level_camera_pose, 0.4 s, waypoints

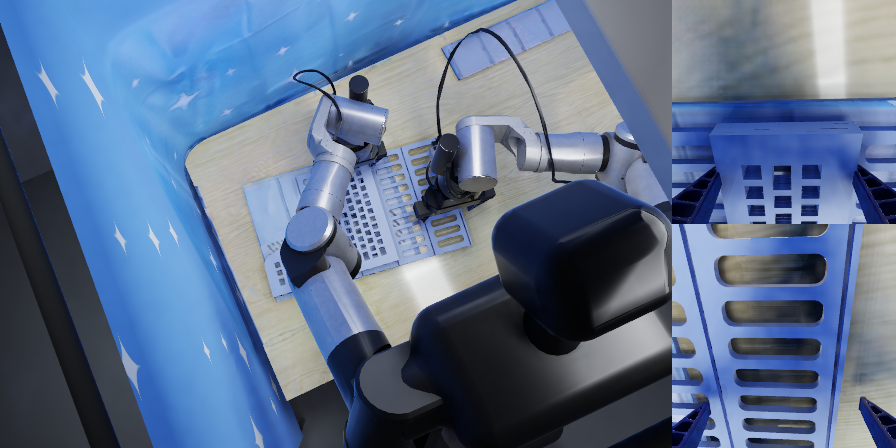R 238 1341 282, -5 99 -11, 96 8 27, 102. L 32 1345 379, 1 100 0, 96 -1 28, 86. Camera 1373, 0 98 19, 100 0 0
R560835321495599489596508527102 L508836345501600500596499528086

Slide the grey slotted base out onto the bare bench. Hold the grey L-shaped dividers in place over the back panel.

R560838321495599489596508527103 L508836345501600500596499528045
